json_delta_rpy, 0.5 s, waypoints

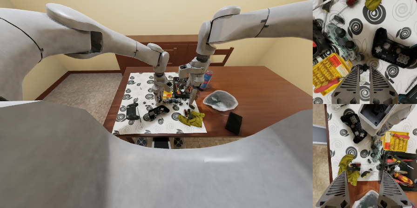R 188 -181 134, 0 0 -100, 100 0 0, 119. L 254 10 18, 1 0 -100, -78 63 0, 35. Base. Head 0 51. Camera -237 25 560, 64 1 -77, 0 -100 -1

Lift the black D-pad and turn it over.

{"right": {"position": {"x": 0.1, "y": 0.0, "z": 0.0}, "rotation": {"roll": 0.0, "pitch": -0.1, "yaw": 0.0}}, "left": {"position": {"x": -4.3, "y": -2.5, "z": -0.8}, "rotation": {"roll": -0.3, "pitch": 0.5, "yaw": -0.2}, "grip": 0.30}, "head": {"pan": 0.0, "tilt": -0.1}}
